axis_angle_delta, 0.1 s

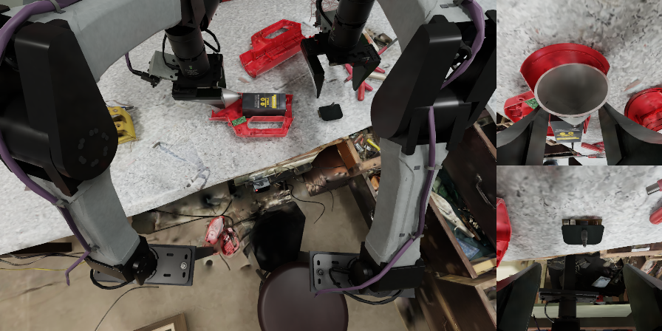R 402 -179 81, -11 -4 -99, 23 -97 1, 86. L 382 89 67, -1 -1 -100, 100 3 -1, 52. Camera 52 0 543, 31 3 -95, 4 -100 -2

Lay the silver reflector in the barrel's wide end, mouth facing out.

right rotation: -0.18 0.13 0.97 0.1
left position: -0.7 0.1 -0.4; rotation: 0.09 0.84 -0.54 1.8; gripper: 1.3
